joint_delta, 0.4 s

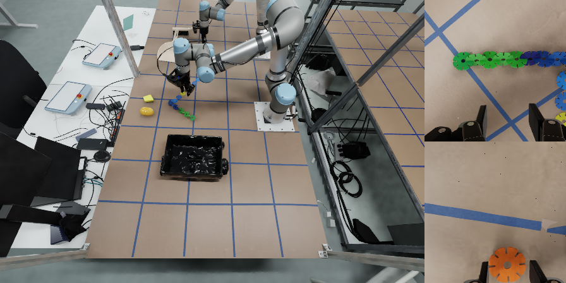R joints 75 -72 121 -141 -90 -25, 508 -373 24, 0 0 -100, 17 -99 0, 43. L joints -82 -106 -98 -64 92 -45, 596 333 175, 0 0 -100, 82 -57 0, 44. Camera 460 1130 1018, -3 -48 -88, -100 -1 5

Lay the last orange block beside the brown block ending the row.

R501506504491500499499 L500500500500500500499
